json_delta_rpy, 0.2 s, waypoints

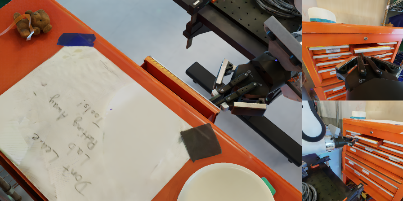R 562 121 203, 98 -17 -1, -17 -98 0, 9. Camera 871 305 874, -31 -35 -88, -75 67 0

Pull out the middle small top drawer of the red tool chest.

{"arm": {"position": {"x": -6.8, "y": -0.1, "z": 5.8}, "rotation": {"roll": 0.0, "pitch": -1.1, "yaw": -0.3}}}
